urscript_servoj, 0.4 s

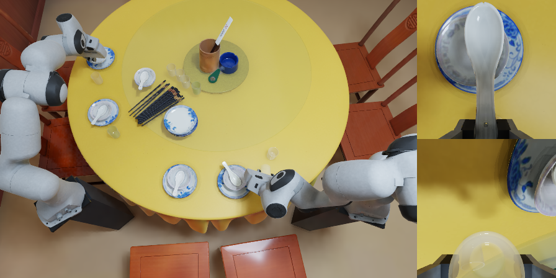R joints 58 17 -38 -144 -53 140 21, 93 -243 104, 67 -5 -74, 26 95 16, 50. L joints 32 47 19 -84 -18 129 60, 720 653 116, 1 -1 -100, -10 -99 1, 17. Camera -225 -5 1264, 39 2 -92, 1 -100 -1
servoj([1.0112, 0.3053, -0.6629, -2.5088, -0.9323, 2.4397, 0.3737]) # right
rq_move(91) # right
servoj([0.5537, 0.8240, 0.3338, -1.4694, -0.3194, 2.2475, 1.0421]) # left
rq_move(200) # left

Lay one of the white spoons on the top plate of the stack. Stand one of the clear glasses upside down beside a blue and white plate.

servoj([1.0921, 0.4125, -0.6313, -2.5518, -0.9850, 2.2982, 0.4688]) # right
rq_move(124) # right
servoj([0.4674, 0.6297, 0.3072, -1.6906, -0.2423, 2.2804, 1.1875]) # left
rq_move(247) # left
